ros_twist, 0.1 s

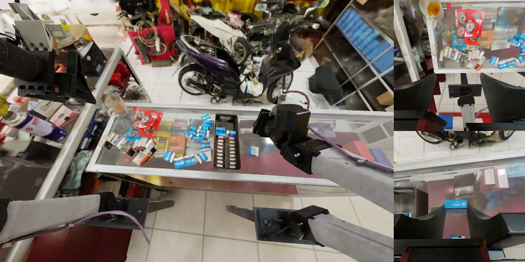R 352 -235 81, 84 -3 -53, -8 -99 -7, 40. L 274 353 300, 47 -2 -88, -1 -100 1, 87. Camera 53 5 550, 47 5 -88, 6 -100 -2

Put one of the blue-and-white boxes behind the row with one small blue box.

right_twist: {linear: {x: -0.021, y: 0.015, z: -0.028}, angular: {x: 0.03, y: -0.83, z: 0.35}}
right_gripper: {position: 0.025}
left_twist: {linear: {x: 0.000, y: 0.000, z: 0.000}, angular: {x: 0.00, y: 0.00, z: 0.00}}
left_gripper: {position: 0.087}
